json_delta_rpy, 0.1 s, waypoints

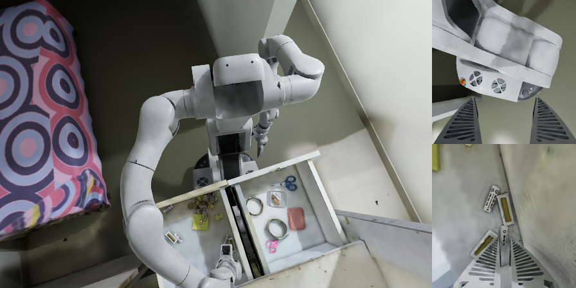R 342 -75 22, 14 16 -98, 11 98 17, 19. L -214 184 -268, 37 -15 -92, -90 -31 -31, 119. Base. Camera 20 -102 1055, -23 3 -97, 14 99 0

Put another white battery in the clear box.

{"right": {"position": {"x": 1.2, "y": 0.5, "z": -3.8}, "grip": 0.17}, "left": {"position": {"x": -0.7, "y": 0.7, "z": 0.0}, "rotation": {"roll": 0.1, "pitch": 0.1, "yaw": -0.2}}, "base": {"forward": -0.4, "left": -0.4, "turn_left": 0.0}}
